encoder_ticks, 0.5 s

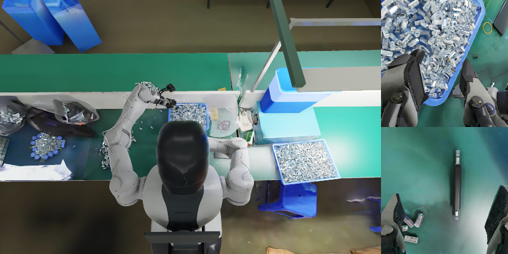R joints -29 -73 -1 -96 -35 25 53, 341 100 54, 27 41 -87, 84 -54 0, 90. L joints 14 -65 -29 -53 -8 -33 -72, 539 64 238, -1 -73 -68, -76 -44 48, 34. Camera -45 -31 1319, 37 0 -93, -1 -100 0
1713,1221,2035,959,1649,2335,2656,90,2209,1304,1722,1445,1952,1673,1231,34

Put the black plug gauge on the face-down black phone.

1721,1190,2034,1031,1667,2303,2678,36,2209,1304,1722,1445,1952,1673,1231,34
